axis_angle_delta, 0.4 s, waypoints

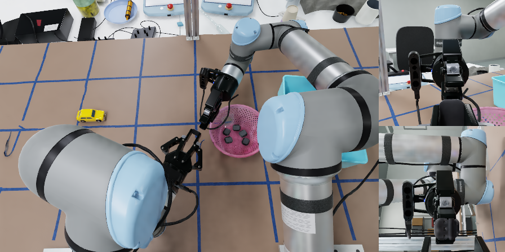R 465 -28 183, -86 51 -2, 1 -2 -100, 45. L 423 1 187, 87 -49 0, -49 -87 0, 25. Camera 167 -10 806, 42 4 -91, -2 -100 -5

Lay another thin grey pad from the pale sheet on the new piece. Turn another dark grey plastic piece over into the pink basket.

right position: -0.2 0.2 0.5; rotation: 0.66 0.65 0.37 1.6; gripper: 4.6
left position: 0.3 -0.5 0.0; rotation: 0.29 0.81 0.51 0.1; gripper: 0.0
